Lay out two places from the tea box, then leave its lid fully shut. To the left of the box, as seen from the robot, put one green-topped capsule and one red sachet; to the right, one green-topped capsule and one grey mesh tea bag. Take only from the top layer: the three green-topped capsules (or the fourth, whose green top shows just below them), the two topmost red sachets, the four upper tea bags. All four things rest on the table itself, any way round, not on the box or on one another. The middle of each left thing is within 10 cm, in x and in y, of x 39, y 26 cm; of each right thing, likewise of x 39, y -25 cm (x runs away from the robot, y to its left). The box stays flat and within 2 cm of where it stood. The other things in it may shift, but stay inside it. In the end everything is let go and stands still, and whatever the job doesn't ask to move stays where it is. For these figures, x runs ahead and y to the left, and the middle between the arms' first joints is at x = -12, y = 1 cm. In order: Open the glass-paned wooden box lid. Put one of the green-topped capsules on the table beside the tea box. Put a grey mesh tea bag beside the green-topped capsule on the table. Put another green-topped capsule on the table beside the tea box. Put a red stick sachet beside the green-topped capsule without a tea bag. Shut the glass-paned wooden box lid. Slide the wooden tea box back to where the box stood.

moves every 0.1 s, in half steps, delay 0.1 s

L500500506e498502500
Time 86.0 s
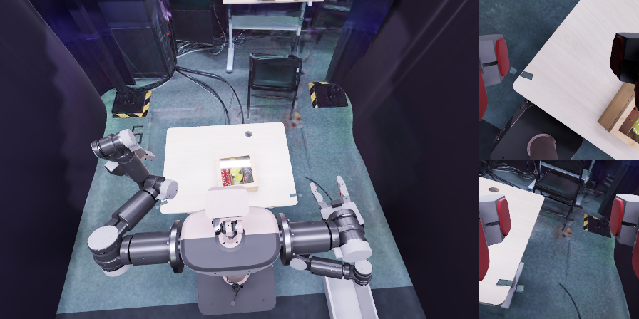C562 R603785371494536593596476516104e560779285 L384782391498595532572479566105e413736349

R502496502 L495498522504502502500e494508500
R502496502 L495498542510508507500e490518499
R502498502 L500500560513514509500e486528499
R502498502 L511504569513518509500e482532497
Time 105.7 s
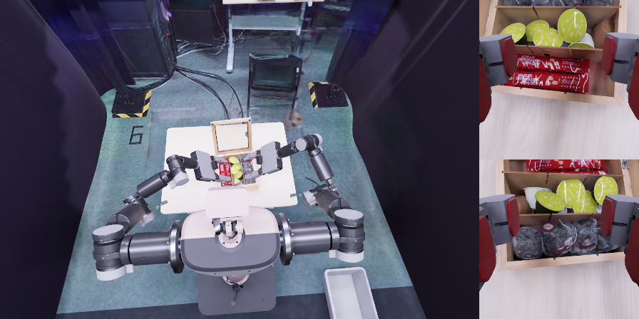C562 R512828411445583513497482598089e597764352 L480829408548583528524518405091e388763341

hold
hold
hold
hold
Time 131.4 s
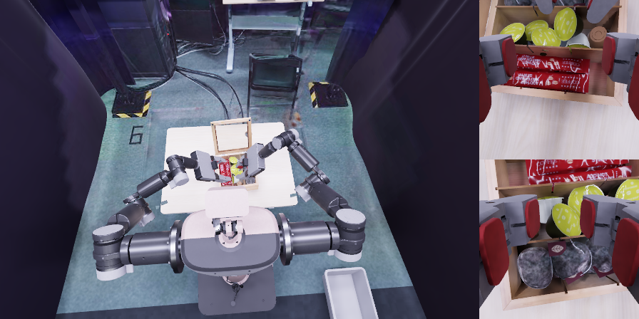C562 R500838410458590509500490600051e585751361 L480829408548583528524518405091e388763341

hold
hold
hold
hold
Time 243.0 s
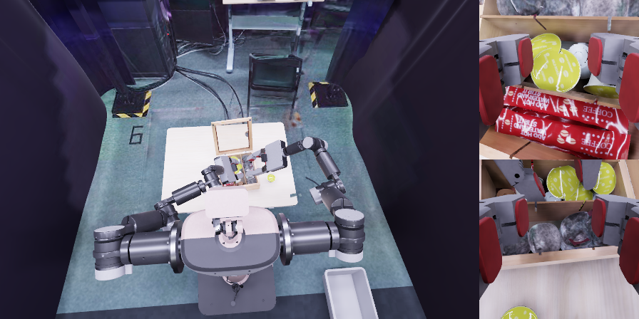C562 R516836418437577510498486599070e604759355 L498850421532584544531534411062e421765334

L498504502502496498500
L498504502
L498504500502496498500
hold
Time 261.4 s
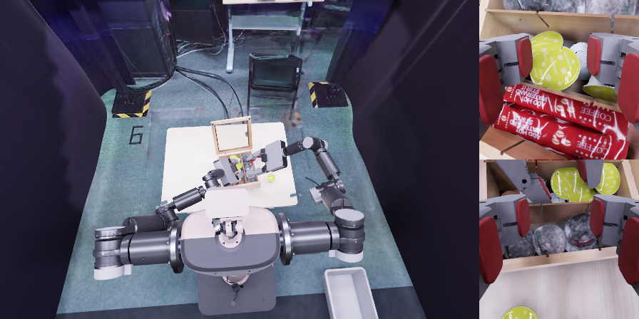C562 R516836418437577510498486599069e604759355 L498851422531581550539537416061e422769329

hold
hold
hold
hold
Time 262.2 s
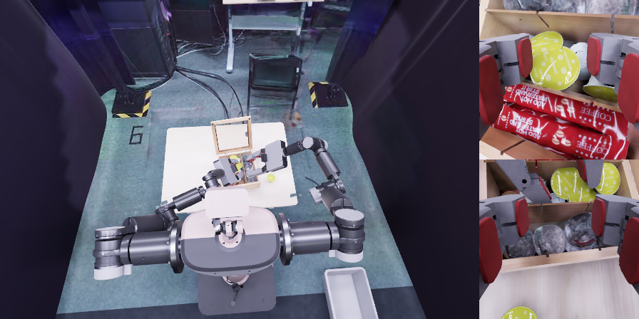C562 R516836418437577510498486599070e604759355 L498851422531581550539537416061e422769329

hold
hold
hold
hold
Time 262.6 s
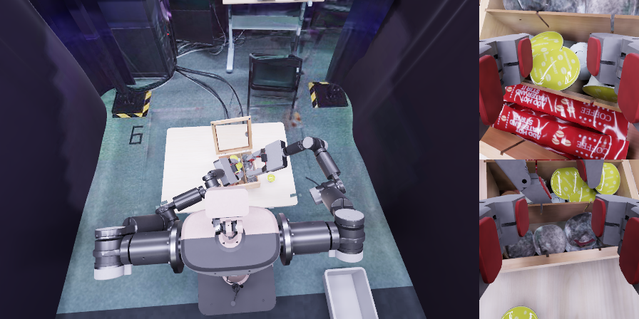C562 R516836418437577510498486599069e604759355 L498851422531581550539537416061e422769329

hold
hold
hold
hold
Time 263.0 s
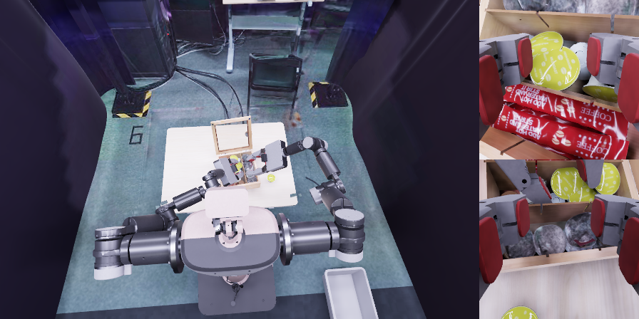C562 R516836418437577510498486599068e604759355 L498851422531581550539537416061e422769329

hold
hold
hold
hold
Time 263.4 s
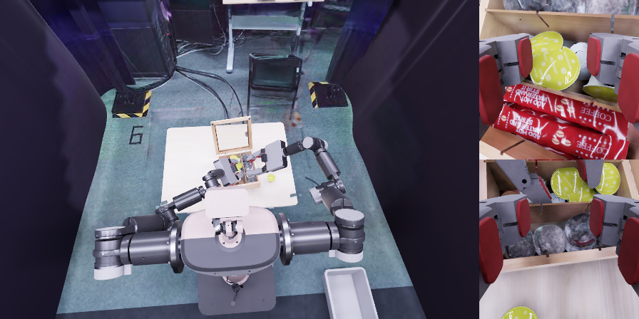C562 R516836418437577510498486599069e604759355 L498851422531581550539537416061e422769329

hold
hold
hold
hold
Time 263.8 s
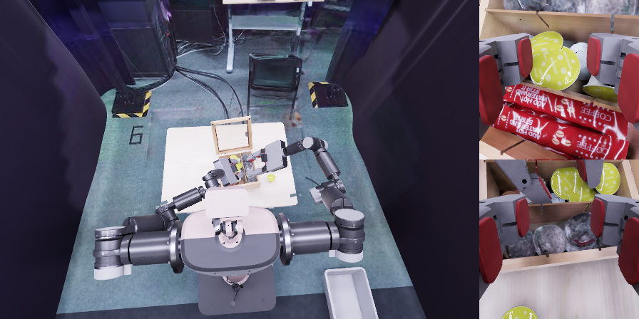C562 R516836418437577510498486599070e604759355 L498851422531581550539537416061e422769329

hold
hold
L496494498500500500494
L494484494500500500494
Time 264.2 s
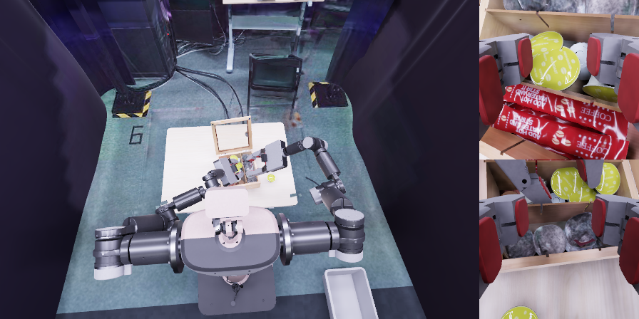C562 R516836418437577510498486599070e604759355 L498851422531581550538537416058e422769329

L497472490
L497464490
L499452488
L499446484
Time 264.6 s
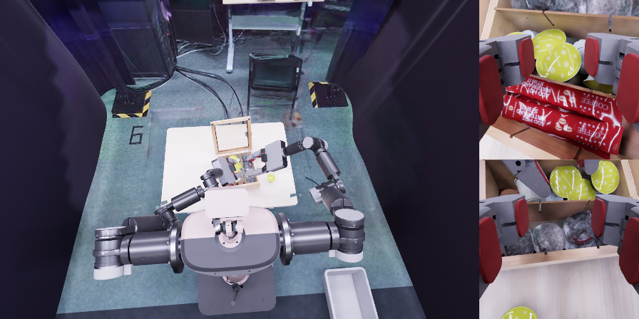C562 R516836418437577510498486599069e604759355 L495845420530582549539536416056e421771328

L510460463
L518476443500500496500
L523488425500500494500
L525496420500500494500
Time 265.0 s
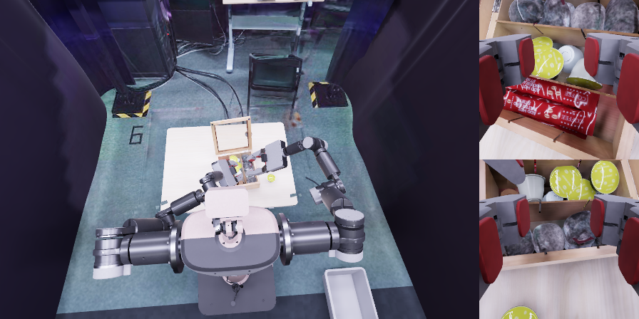C562 R516836418437577510498486599068e604759355 L497838410531581549539536415056e421774324

L525508425498500494500
L522514433
L515534455e508524446
L512550475500500496500
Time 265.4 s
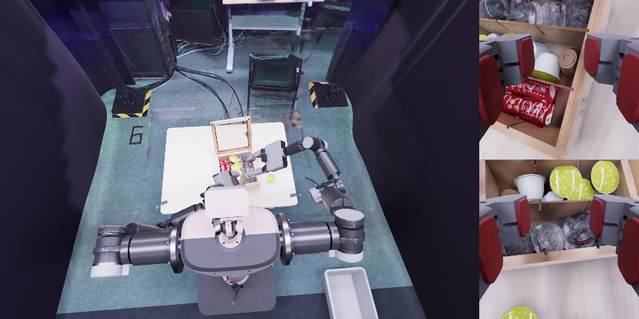C562 R516836418437577510498486599069e604759355 L501841397533581549541535415056e421780314

L505548486
L501538492
L500532498e512504475
L500530498e514504473
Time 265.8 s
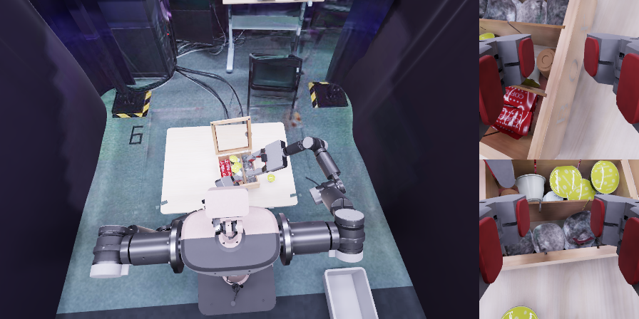C562 R516836418437577510498486599070e604759355 L504849394535580549540535415056e421783309

L500518496
L498504498
hold
hold
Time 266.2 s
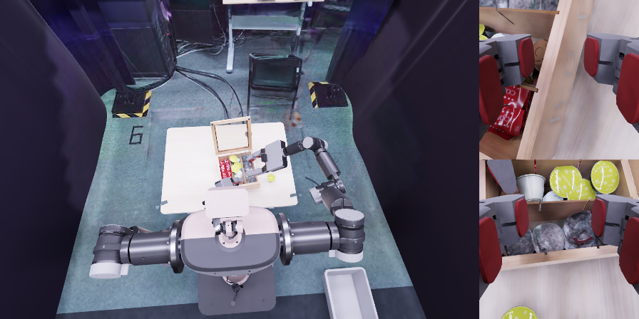C562 R516836418437577510498486599071e604759355 L503852394535580549540535415056e422784306

hold
hold
hold
hold
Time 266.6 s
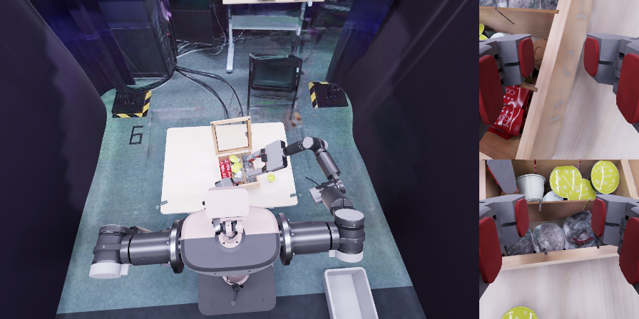C562 R516836418437577510498486599068e604759355 L503853393535580549540535415056e422784306

hold
hold
hold
hold
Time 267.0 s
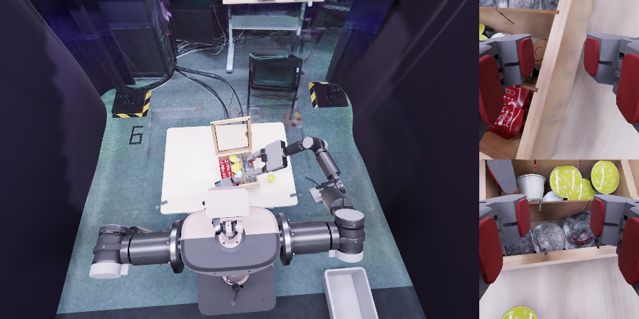C562 R516836418437577510498486599068e604759355 L503852393535580549540535415056e422784306

hold
hold
hold
hold
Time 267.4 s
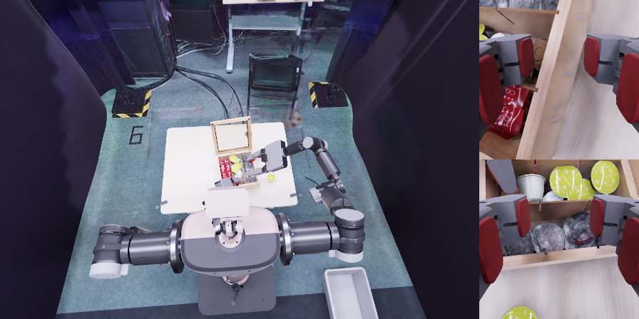C562 R516836418437577510498486599069e604759355 L503852393535580549540535415056e422784306

hold
hold
hold
hold
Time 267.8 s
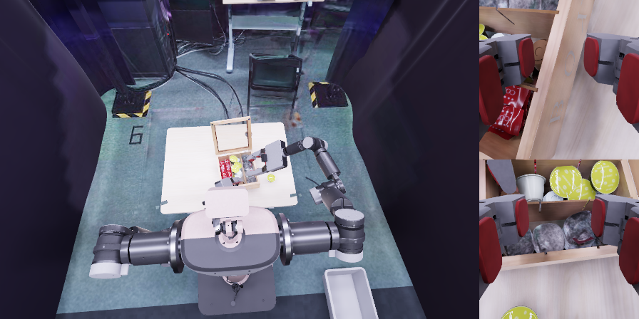C562 R516836418437577510498486599070e604759355 L503852393535580549540535415056e422784306

hold
hold
hold
hold
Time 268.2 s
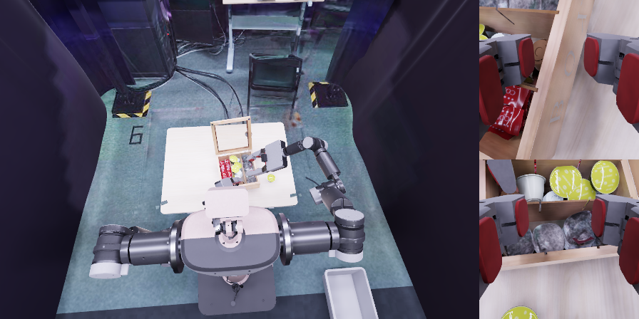C562 R516836418437577510498486599068e604759355 L503852394535580549540535415056e422784306

hold
hold
hold
hold
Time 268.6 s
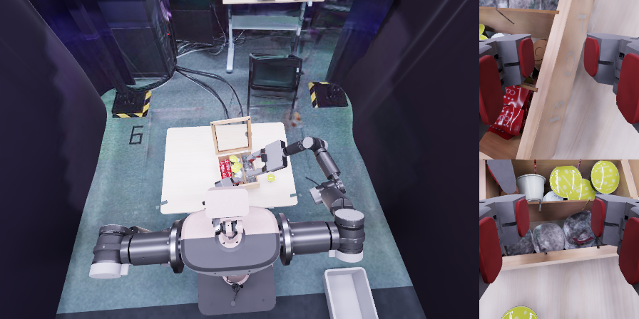C562 R516836418437577510498486599068e604759355 L503852393535580549540535415056e422784306

hold
hold
hold
hold
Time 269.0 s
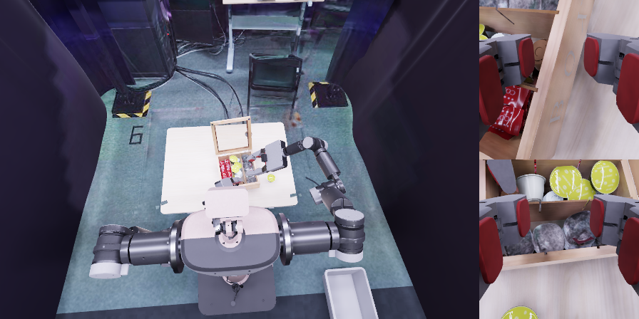C562 R516836418437577510498486599069e604759355 L503852393535580549540535415056e422784306

hold
hold
hold
hold
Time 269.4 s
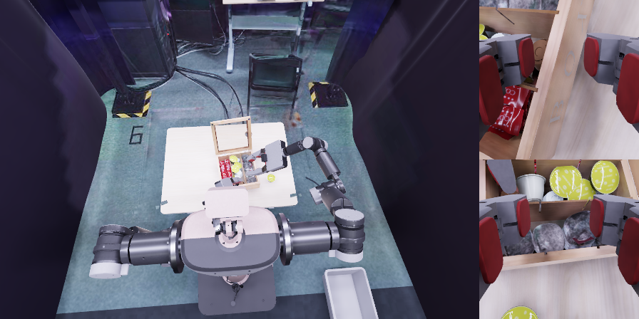C562 R516836418437577510498486599069e604759355 L503852393535580549540535415056e422784306

hold
hold
hold
hold
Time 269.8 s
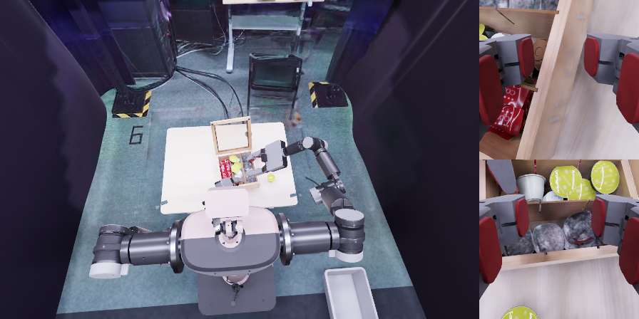C562 R516836418437577510498486599070e604759355 L503852393535580549540535415056e422784306

hold
hold
hold
hold
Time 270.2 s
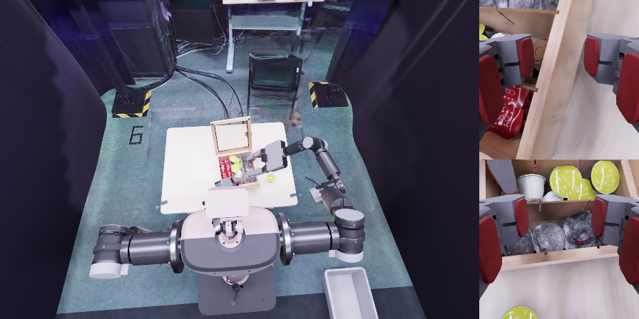C562 R516836418437577510498486599069e604759355 L503852393535580549540535415056e422784306

hold
hold
hold
hold
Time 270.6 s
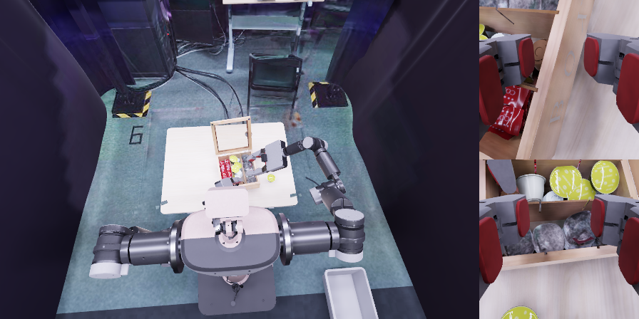C562 R516836418437577510498486599068e604759355 L503852393535580549540535415056e422784306

hold
hold
hold
hold
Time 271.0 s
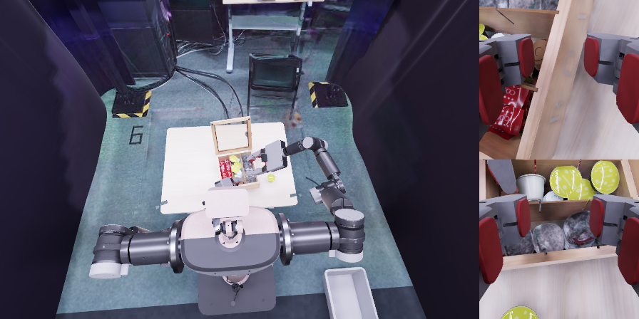C562 R516836418437577510498486599069e604759355 L503852393535580549540535415056e422784306

hold
hold
hold
hold
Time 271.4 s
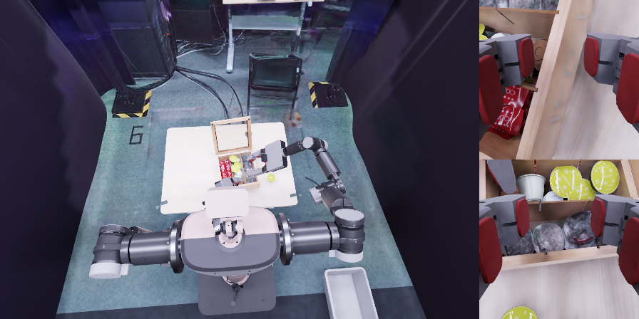C562 R516836418437577510498486599070e604759355 L503852393535580549540535415056e422784306

hold
hold
hold
hold
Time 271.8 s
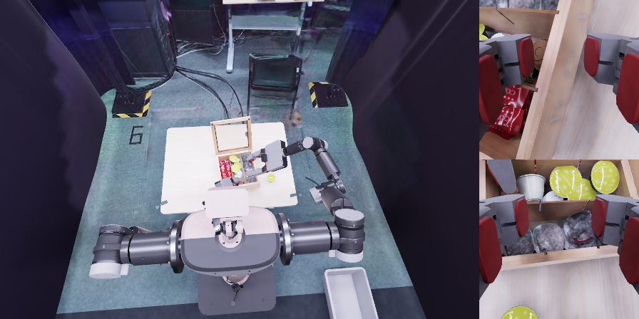C562 R516836418437577510498486599070e604759355 L503852393535580549540535415056e422784306

hold
hold
hold
hold
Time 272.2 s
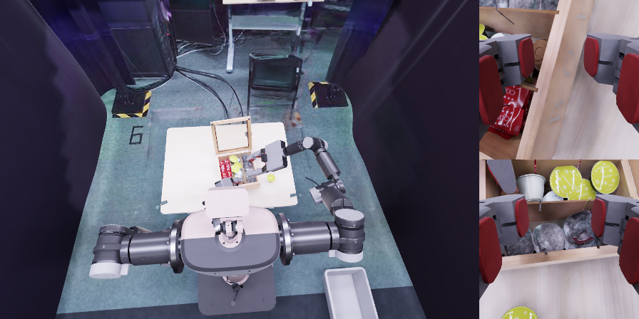C562 R516836418437577510498486599068e604759355 L503852393535580549540535415056e422784306

hold
hold
hold
hold
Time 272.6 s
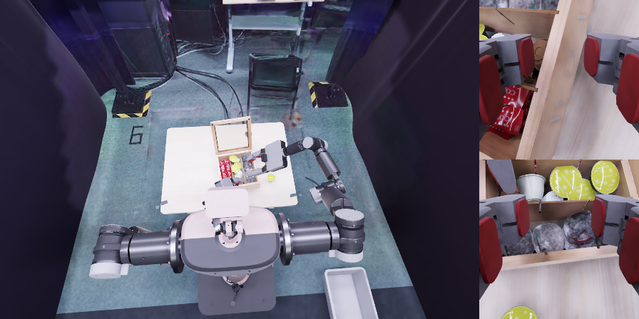C562 R516836418437577510498486599068e604759355 L503852393535580549540535415056e422784306

hold
hold
hold
hold
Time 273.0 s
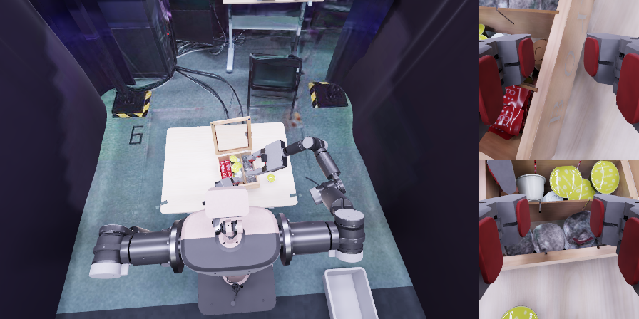C562 R516836418437577510498486599068e604759355 L503852393535580549540535415056e422784306

hold
hold
hold
hold
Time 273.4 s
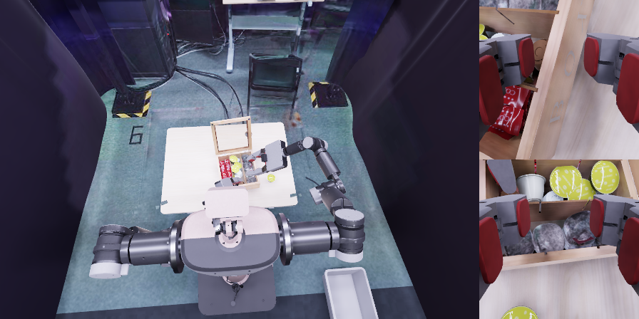C562 R516836418437577510498486599069e604759355 L503852393535580549540535415056e422784306

hold
hold
hold
hold
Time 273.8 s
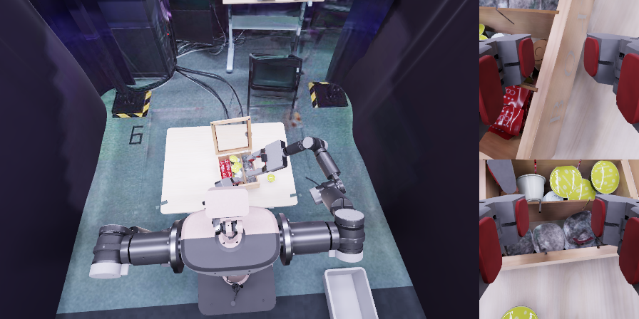C562 R516836418437577510498486599070e604759355 L503852393535580549540535415056e422784306

hold
hold
hold
hold
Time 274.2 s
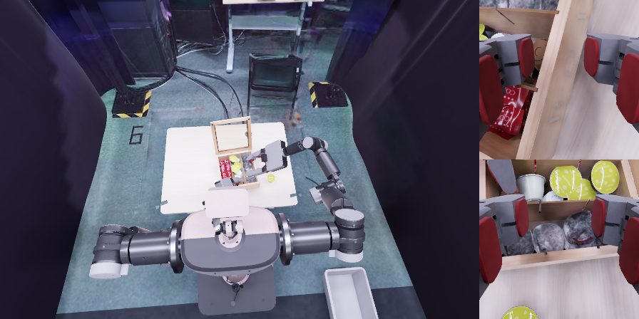C562 R516836418437577510498486599070e604759355 L503852393535580549540535415056e422784306

hold
hold
hold
hold
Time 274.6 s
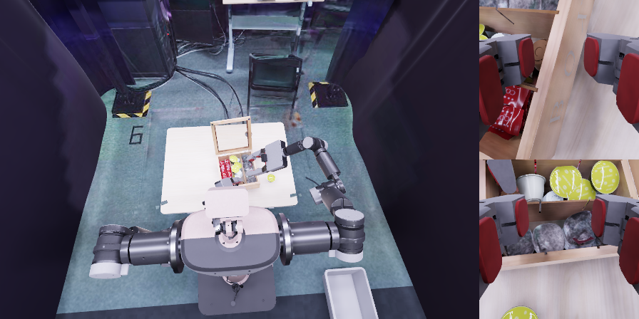C562 R516836418437577510498486599068e604759355 L503852393535580549540535415056e422784306

hold
hold
hold
hold
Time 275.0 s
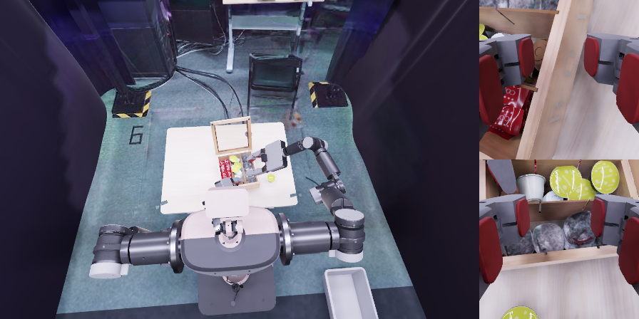C562 R516836418437577510498486599068e604759355 L503852393535580549540535415056e422784306

hold
hold
hold
hold
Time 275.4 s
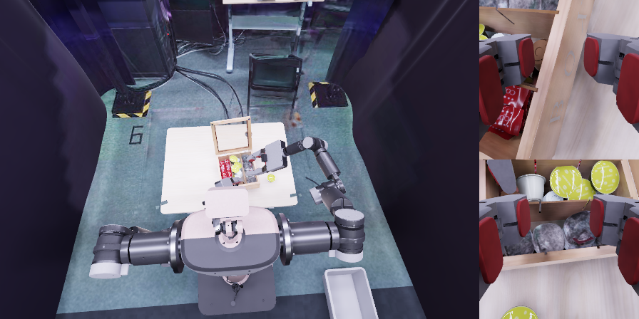C562 R516836418437577510498486599069e604759355 L503852393535580549540535415056e422784306

hold
hold
hold
hold
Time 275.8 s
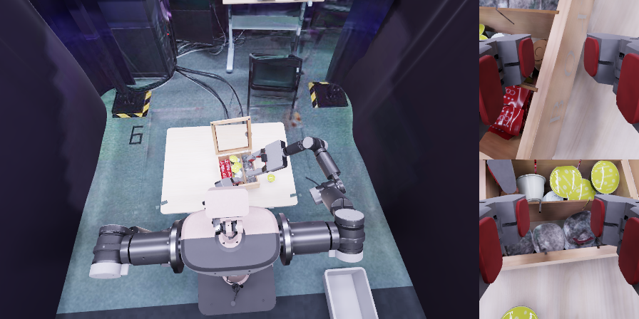C562 R516836418437577510498486599070e604759355 L503852393535580549540535415056e422784306

hold
hold
hold
hold
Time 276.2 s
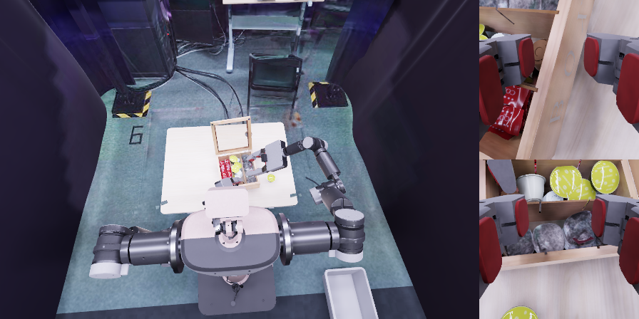C562 R516836418437577510498486599070e604759355 L503852393535580549540535415056e422784306

hold
hold
hold
hold
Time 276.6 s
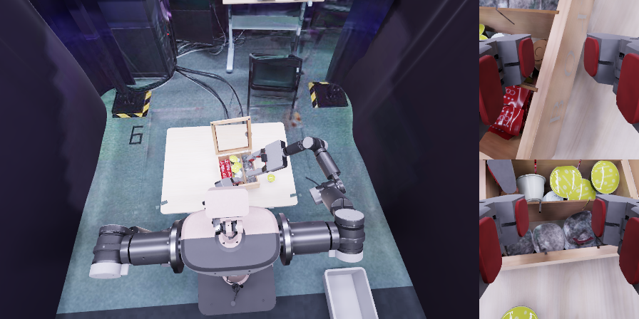C562 R516836418437577510498486599068e604759355 L503852393535580549540535415056e422784306

hold
hold
hold
hold
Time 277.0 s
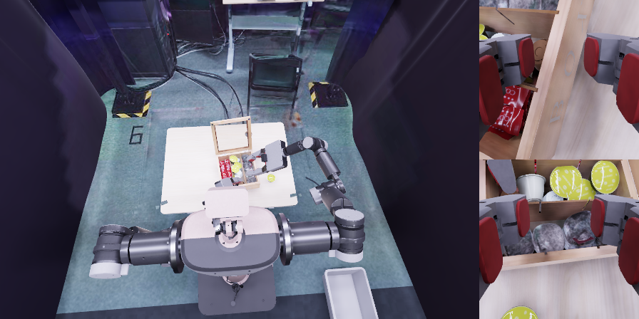C562 R516836418437577510498486599068e604759355 L503852393535580549540535415056e422784306

hold
hold
hold
hold
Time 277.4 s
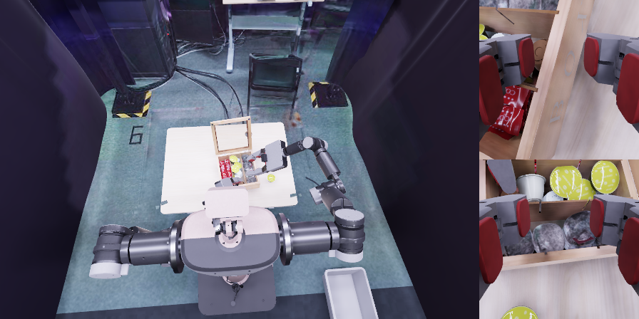C562 R516836418437577510498486599068e604759355 L503852393535580549540535415056e422784306

hold
hold
hold
hold
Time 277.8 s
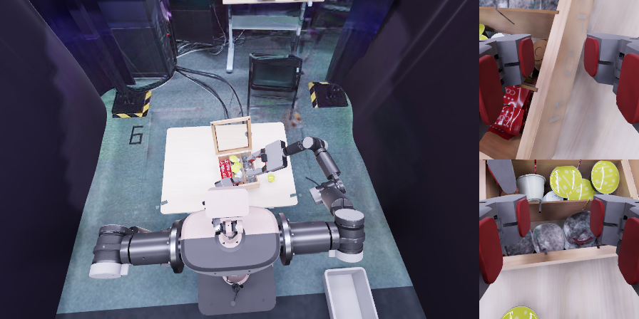C562 R516836418437577510498486599069e604759355 L503852393535580549540535415056e422784306

hold
hold
hold
hold
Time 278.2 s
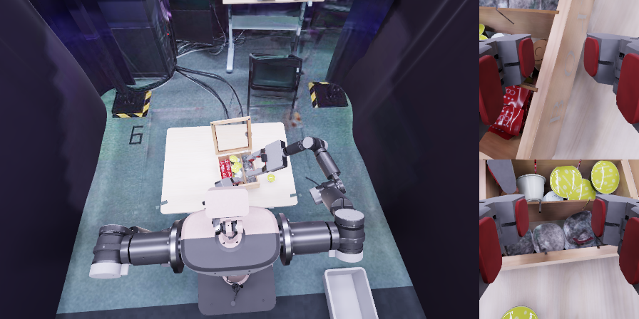C562 R516836418437577510498486599070e604759355 L503852393535580549540535415056e422784306

hold
hold
hold
hold
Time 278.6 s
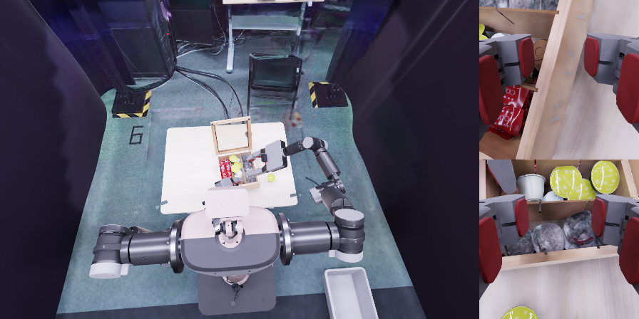C562 R516836418437577510498486599069e604759355 L503852393535580549540535415056e422784306

hold
hold
hold
hold
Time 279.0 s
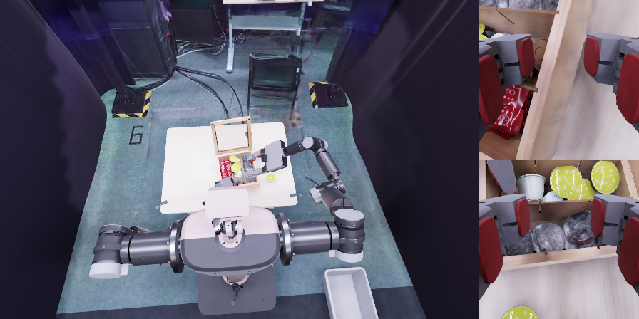C562 R516836418437577510498486599067e604759355 L503852393535580549540535415056e422784306

hold
hold
hold
hold
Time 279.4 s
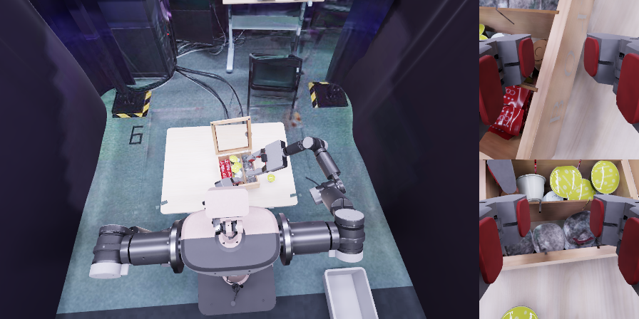C562 R516836418437577510498486599069e604759355 L503852393535580549540535415056e422784306

hold
hold
hold
hold
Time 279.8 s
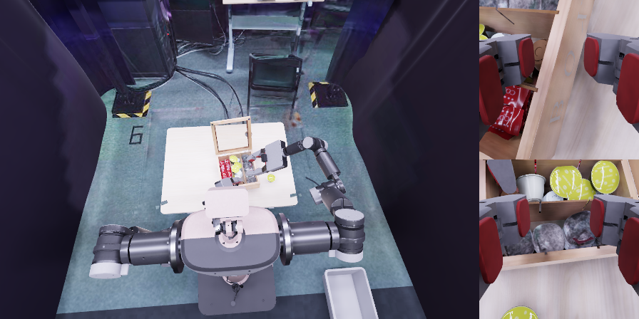C562 R516836418437577510498486599069e604759355 L503852393535580549540535415056e422784306

hold
hold
hold
L501500492
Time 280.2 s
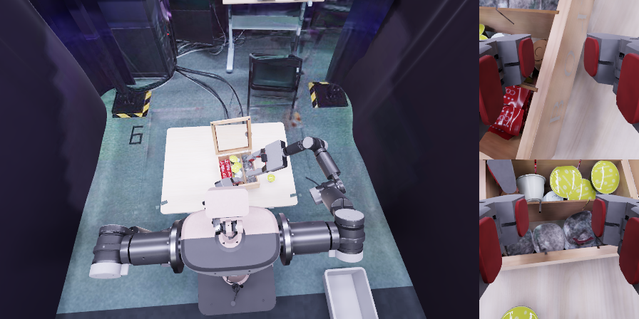C562 R516836418437577510498486599070e604759355 L503852393535580549540535415056e422784306

L501498486
L499498482
L495500482
L493502484e510504471
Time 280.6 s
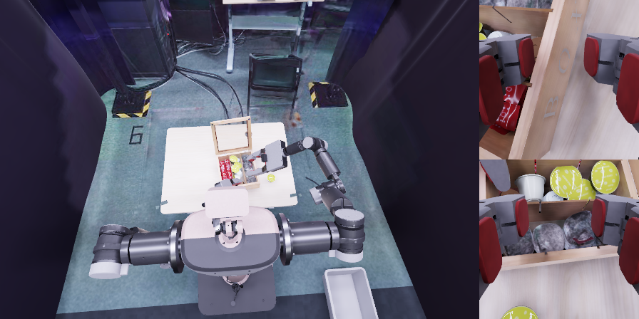C562 R516836418437577510498486599070e604759355 L503852391535580549541535415056e422784304

L493502484e512504469
L495502480
L495500482
L495502482
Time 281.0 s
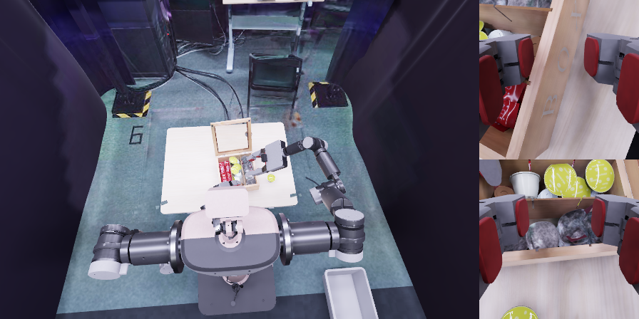C562 R516836418437577510498486599069e604759355 L501852388535580550541535416056e422786299

L495502482
L495500486e510500477
L497500490e514498477
L502496498496500500500
